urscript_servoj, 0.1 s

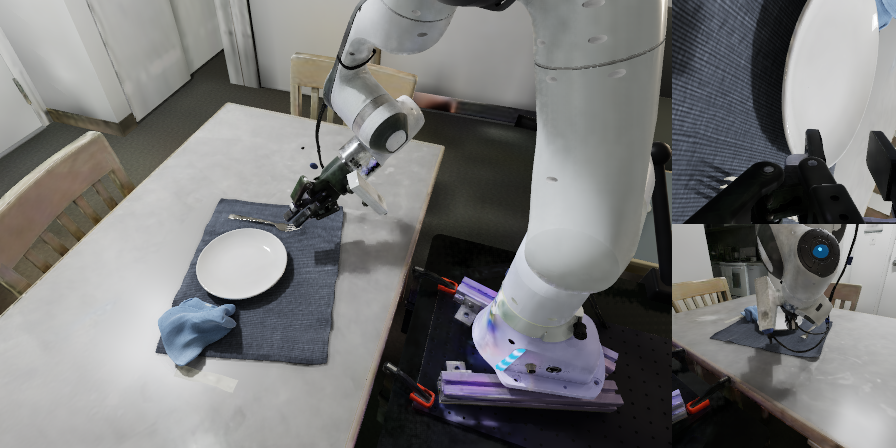R joints -16 22 -17 -140 91 121 -69, 477 -111 94, 57 58 -58, 40 41 82, 31. Camera 172 454 741, 24 -65 -72, -94 -34 0
servoj([-0.2727, 0.3787, -0.2942, -2.4462, 1.5948, 2.1146, -1.1996])
rq_move(165)

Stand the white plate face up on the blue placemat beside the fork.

servoj([-0.2631, 0.1988, -0.3231, -2.5476, 1.5172, 2.1472, -1.1085])
rq_move(164)
